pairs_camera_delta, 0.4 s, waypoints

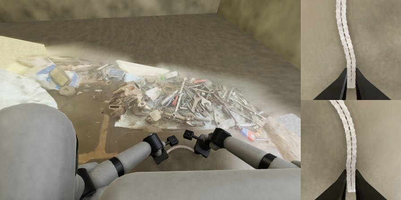R 244 271 781, -18 62 77, 51 -61 61, 12. L 52 291 761, 23 60 77, 46 62 -63, 12. Base. Camera 765, -1 -70 -71

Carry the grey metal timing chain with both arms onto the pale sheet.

R: position x=-7 y=-43 z=-41 rotation rx=+0.5 ry=+0.2 rz=-0.4 grip=-12 | L: position x=-6 y=-42 z=-41 rotation rx=+0.4 ry=+0.9 rz=+0.5 grip=-12
